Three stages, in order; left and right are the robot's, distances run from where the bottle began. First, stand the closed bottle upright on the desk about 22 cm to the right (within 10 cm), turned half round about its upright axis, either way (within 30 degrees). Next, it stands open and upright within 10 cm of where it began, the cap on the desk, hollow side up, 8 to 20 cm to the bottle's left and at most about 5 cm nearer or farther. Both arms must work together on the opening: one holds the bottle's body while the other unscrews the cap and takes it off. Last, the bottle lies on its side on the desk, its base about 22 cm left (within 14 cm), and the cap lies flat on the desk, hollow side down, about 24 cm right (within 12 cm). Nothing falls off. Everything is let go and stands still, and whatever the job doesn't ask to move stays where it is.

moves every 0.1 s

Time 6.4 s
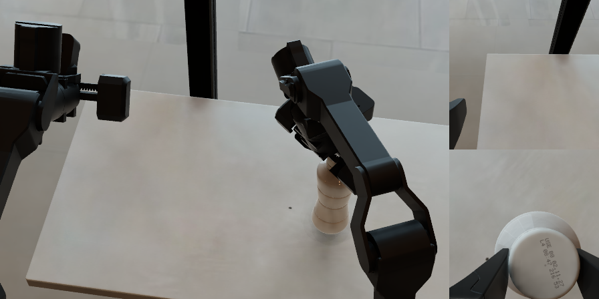C552 R542747436535592518553496416036 L440714448515565575598497483087

R534501486500547501490
R534503485500547501490
R528505488500540501490
R522508491500531501490
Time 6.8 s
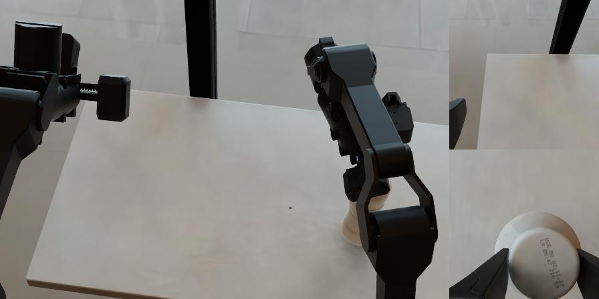C552 R555748431539592495497496400036 L440714448515565575598497483087

R511511496500516500490
R504512499500506500490
R500508499
R500503499
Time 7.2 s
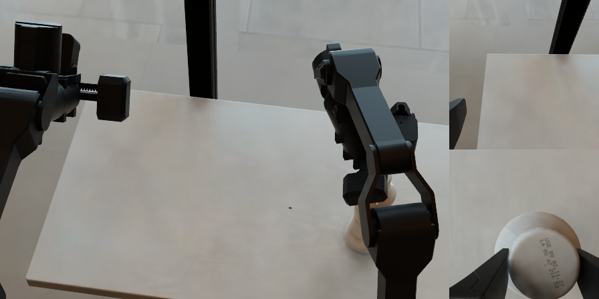C552 R557751430538592492487496401036 L440714448515565575598497483087

hold
hold
hold
R500499501501501500530 L511504496501504500500
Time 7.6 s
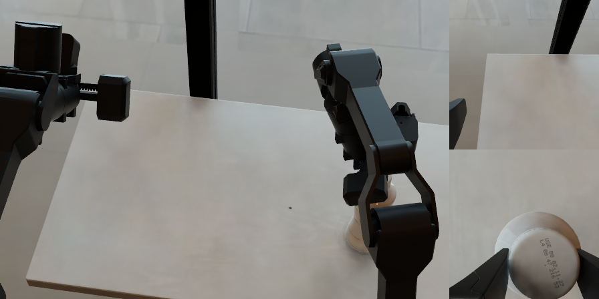C552 R557751430538592492487496401039 L441714448515565575598497482087

R500499500501501500530 L523508493502508500500
R497486498505496503522 L542516487503514499500
R494474495510493505500 L555520482504518499500
R494465490516480510500 L563525479505521499500
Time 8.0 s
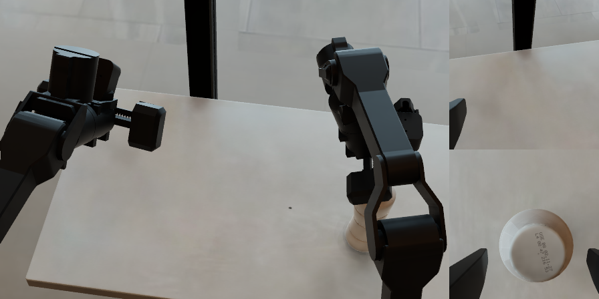C552 R555744428534594503495505400063 L459721443532561572592497462087

R495464487519470514500 L565525479505522498500
R499469485520463511500 L566525479505521498500
R501475485521463506500 L566526478504520498500
R502482488519470501500 L566527479504519497500
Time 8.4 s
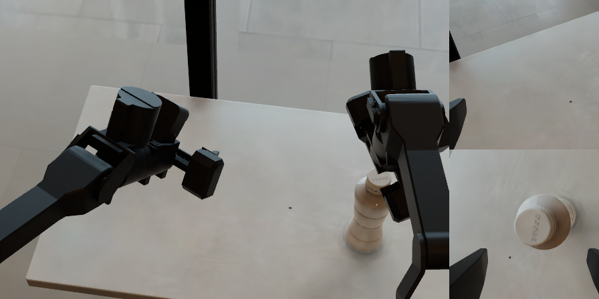C552 R554732424510591540538534414063 L486731434553556564577498437087

R502488491516477498500 L564527480504518497500
R500495495508489498500 L564529481504517497500
R500498498503496499500 L564530481504516497500
L564531483504514496500
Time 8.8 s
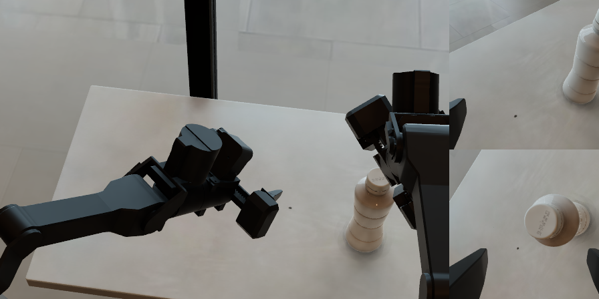C552 R554729422504586551551542425063 L512743426569550552561498421087

L563533483503513496500
L559536487503511497500
L556538490503509497500
L539532496502506498500
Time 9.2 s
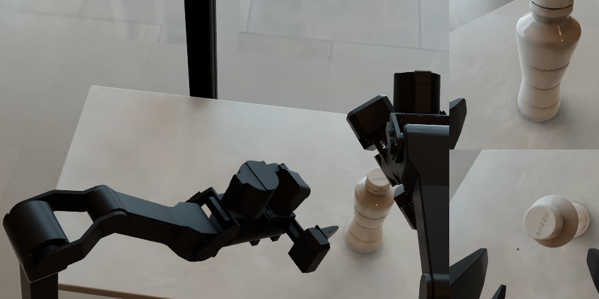C552 R554729422504586551550542425063 L534758421578546543549499413087

L525526500501503499500
L511513502
L504504501
hold
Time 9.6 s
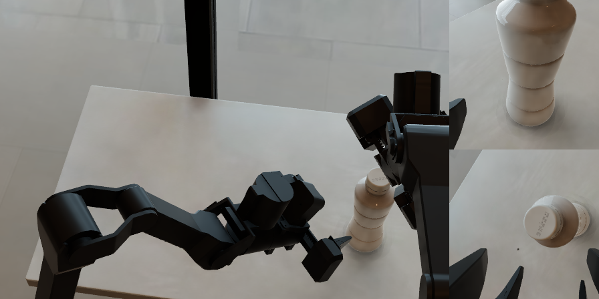C552 R554729422504586551550543425063 L539763421579545542547499412087

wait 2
L508504504501500498500
L516509508
L526514513502500496500
L533517516502501495500
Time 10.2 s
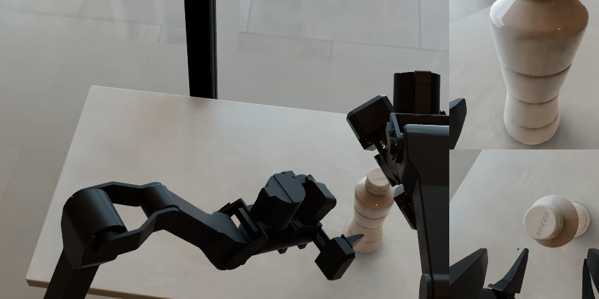C552 R554729422504586551550542425063 L546768425580541543547499412087

L530514515502501495500
L523511512502500496500
L518508509502500497500
L516506509502500497500
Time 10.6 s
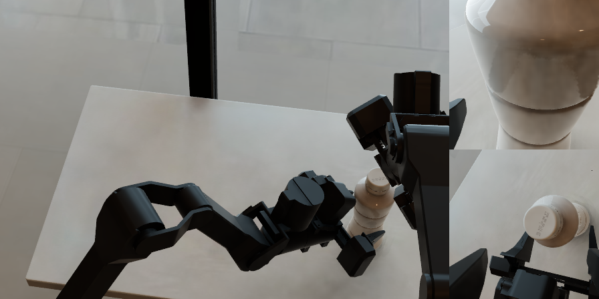C552 R554729422504586551550542425063 L555772430583536543547499412087

L509503506
L503501502
hold
hold
hold
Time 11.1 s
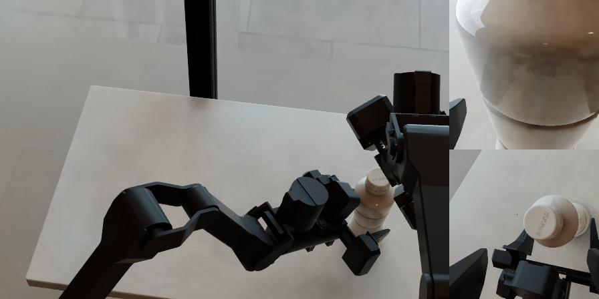C552 R554729422504586551550542425063 L557773431583535543547499412087

R500506504491500501500 L500500501500500500460
R501511509484501501500 L500499501500500500460
R501520514474501501500 L500500500500500500464
R501526517467501502500 L500500500500500500483
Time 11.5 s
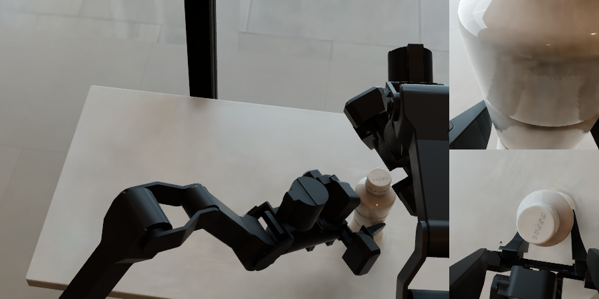C552 R554735426502596527549522416063 L557773431583535543547499412052

R501533515469500502500 L500501500500500500484
R501536510475500501500 L500500500500500500484
R501529507486500500500 L500500500500500500484
R501523503493500500500
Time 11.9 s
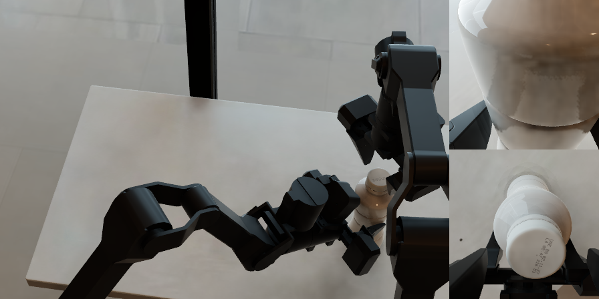C552 R554747429500600498549498413063 L557773431583535543547499412052

R501510501
R500504501
hold
hold
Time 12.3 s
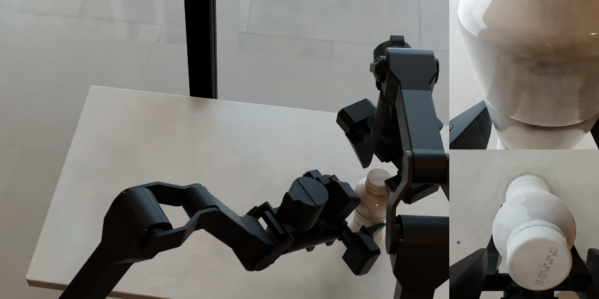C552 R554750429500600497549497413063 L557773431583535543547499412052

R501498501501500500460
R502497501500500500460
R501497501500500500473
R501498501500500500490
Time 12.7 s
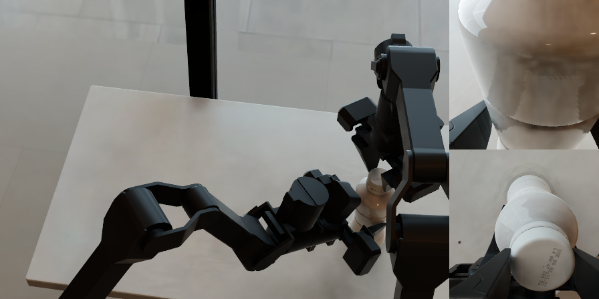C552 R555749429500600497549497413033 L557773430583534543546499411052

R501499500500489500490
R500499500501477499490
R500499500501461499490
R500499500500451499490
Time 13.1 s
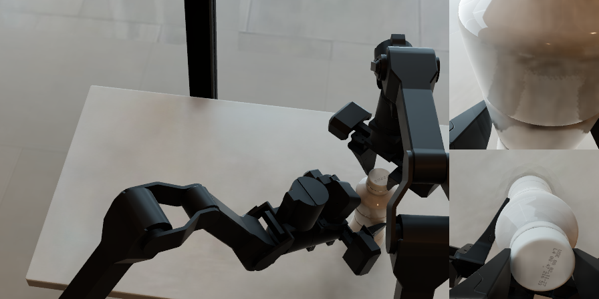C552 R554749429501600497578498437033 L557773431583534543546499411052

R501498501500446498490
R501498501500445498490
R501498501501445499490
R501499501501445499490
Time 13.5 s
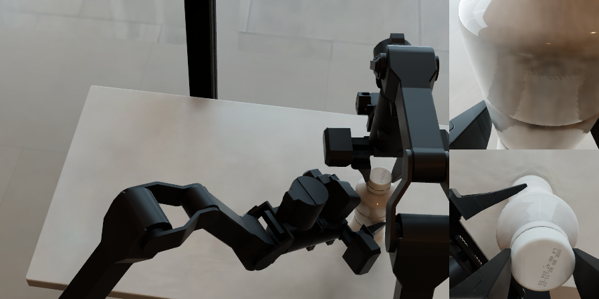C552 R553749428501600498600499509033 L557773431583534544547499412052

R500499500500445499490
R500499500500445498490
R501499501501456498490
R500500500500466499490
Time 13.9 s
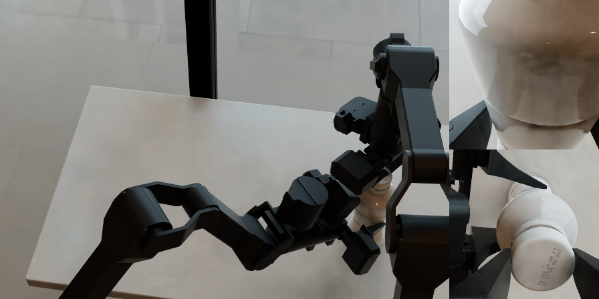C552 R554749427501600500575499566033 L557773431583535544547499412052

R500491500500484500490
R501483501501494500490
R501475500504500500490
R500472499506500499490
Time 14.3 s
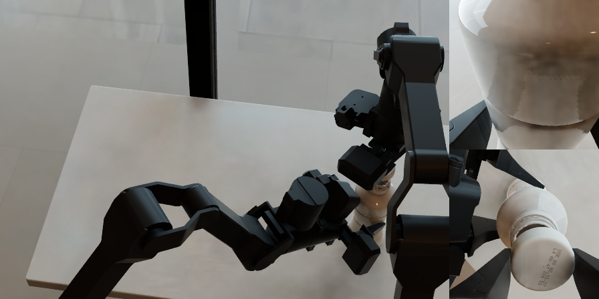C552 R554742428501600503566497575033 L557773431583535544547499412052

R500482499504500499490
R500493500
hold
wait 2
R492496498506507502490
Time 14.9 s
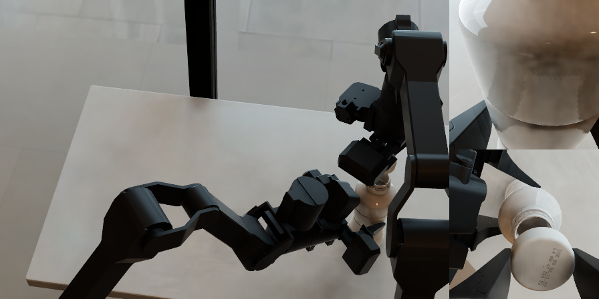C552 R554739427502600506566494575033 L557773431583535544547499412052

R484492497511513504490
R472487494519521510490 L490492503500498500490
R464484493524525514490 L481484507500496500490
R459483491525525520490 L462484515500492500490
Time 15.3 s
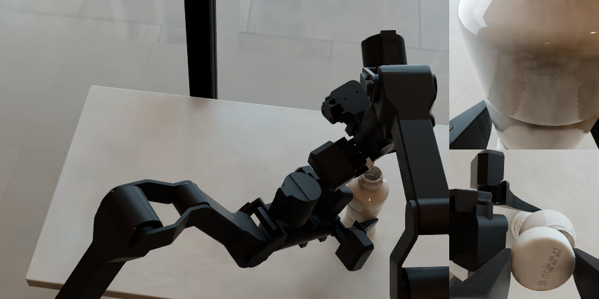C552 R542733426495594533586487549033 L552770432581535546549499413052

R458483491524523524490 L448488521500489500490
R459484490523519529490 L439495524500487500490
R458482490523515532490 L439497524500487500490
R458483489520510535490 L439499523500487500490
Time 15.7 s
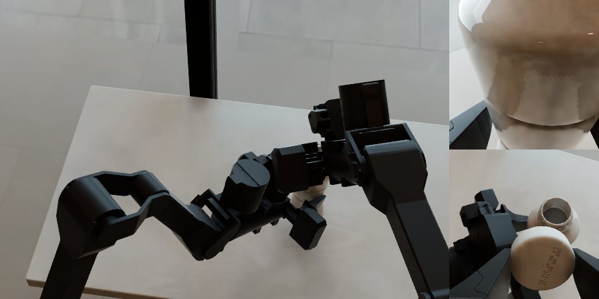C552 R525726423475572565596511524033 L528767442572536559564499423052

R458484489519507537490 L440499523500488500490
R459486488517501538490 L439501524500487500490
R459484488517498539490 L438502524501487499490
R463487488514493536490 L450508519501490499490
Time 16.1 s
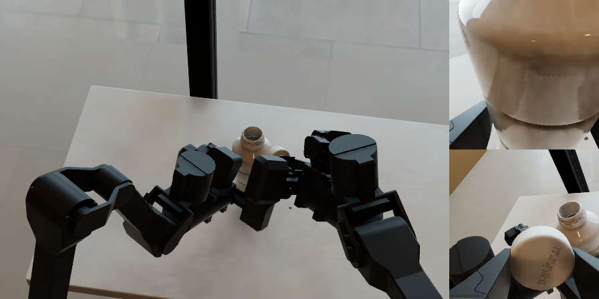C552 R509719419449534579580552530033 L504768451561535571577499436052

R465489488512491533490 L460511515500492500490
R469491489511489529490 L480513508500496500490
R471491490510488526490 L493513503
R476494491509488522490 L500507501
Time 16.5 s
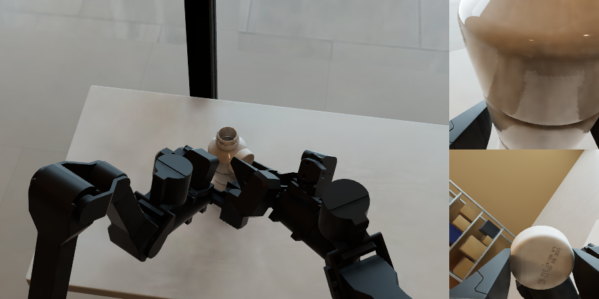C552 R496715415432498573550572548033 L496773454557535574580499440052

R477495491508487519490
R482496493507490514490
R487496495505492511490
R494499497502496506490
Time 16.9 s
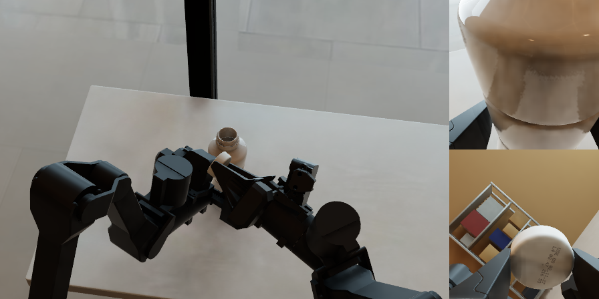C552 R490713413426480564531574559033 L496773454557534574580499439052

hold
hold
hold
hold
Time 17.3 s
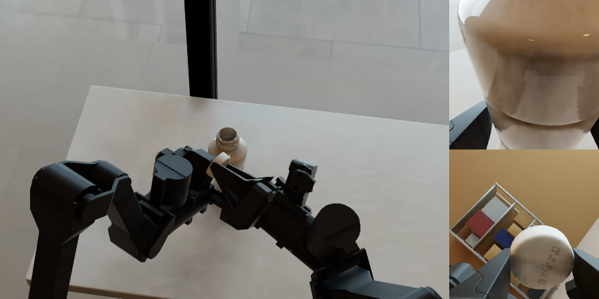C552 R490713412425478562528575560033 L496773454557534574579499439052

L499499499500500500530
L499499498500500500530
L491494488499500501525
L484489480
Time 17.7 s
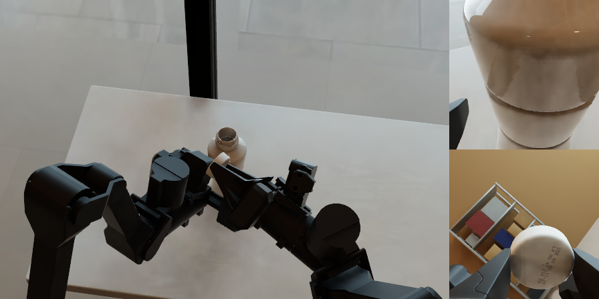C552 R490713412425478562528575560033 L494772451557536574580499439084

L476481472495499501500
L471474470492497502500
L469468477488494500500
L469467483486492498500
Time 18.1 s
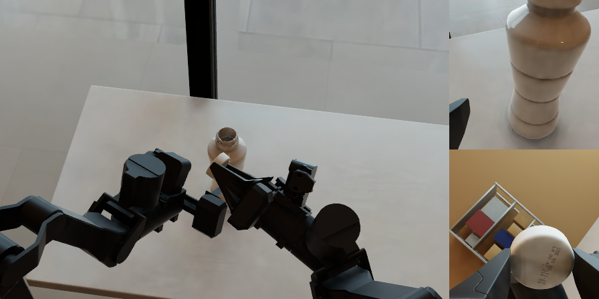C552 R490713412425478562528575560033 L483761441552546572583493444082

L469460490483489495500
L469457492481487493500
L472449491478484488500
L475446489475482484500
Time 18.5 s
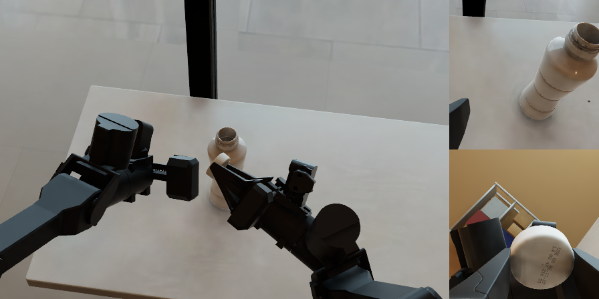C552 R490713412425478562528575560033 L471744437544560566590470467082

L485442481472482479500
L493442474470482476500
L507444466468484475500
L514446461467486475500
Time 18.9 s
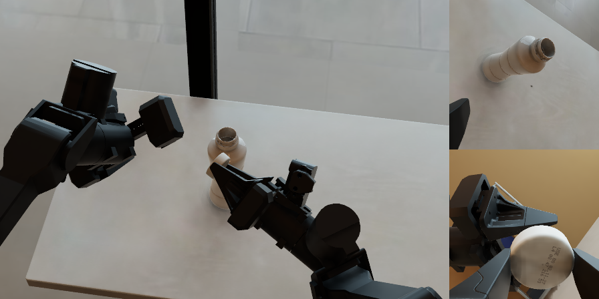C552 R490713412425478562528575560033 L470721425551570550578438509082

L523452457466488476500
L527457454465489478500
L528472466473493484500
L524485479480496490500
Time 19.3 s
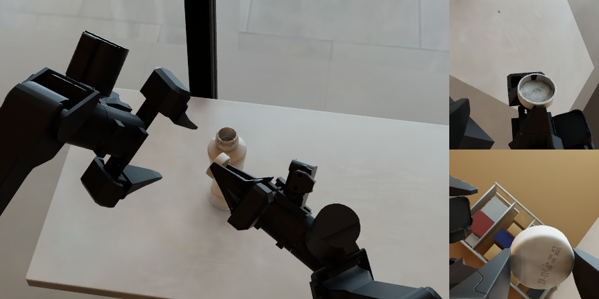C552 R490713412425478562528575560033 L479707410563572529558431545082

L514496491491499496500
L505498497497499498500
hold
hold
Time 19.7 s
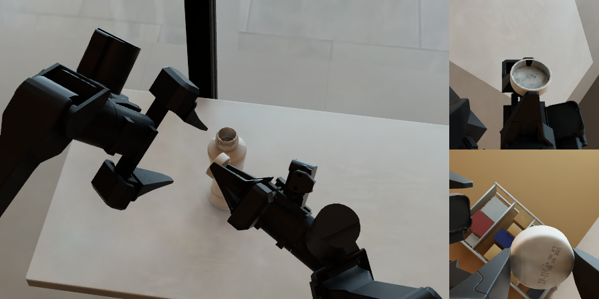C552 R490713412425478562528575560033 L483706408565572524555433551082

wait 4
L507508503498502501482
L514515506496504502482
L518522507495505502494
L519522508496505501507
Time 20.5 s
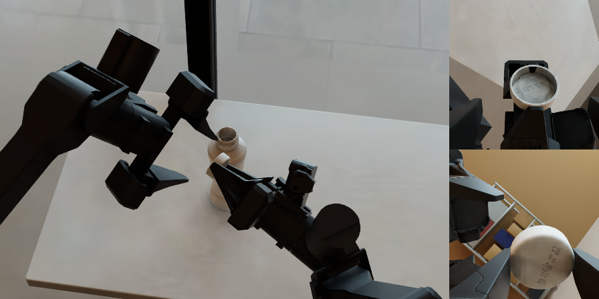C552 R490713412425478562528575560033 L488712410565574517558437551065

L516518507497503500500
L513514504
L507507502
L502503501
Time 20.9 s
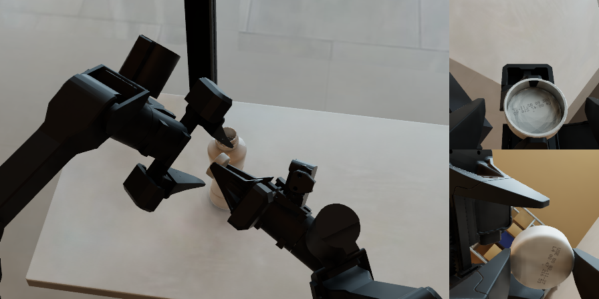C552 R490713412425478562528575560033 L492717411565574514559438551063

hold
hold
hold
hold
L500501500500500500460
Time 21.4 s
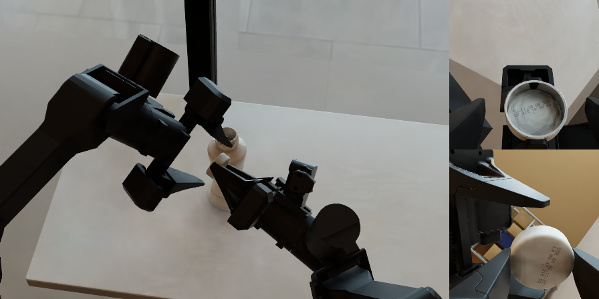C552 R490713412425478562528575560033 L492717411565574514559438552056

L500501501500500500460
L501501501500501500473
L501500500500500500489
L500500500500500500490
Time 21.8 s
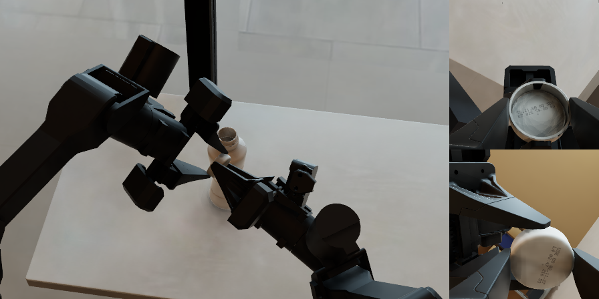C552 R490713412425478563528575560033 L492717411565575514560438551033

L500499500500500500490
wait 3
R501500500500500500532
R501500500500500500532 L499499500
R506502495499501499524 L491496502506502503490
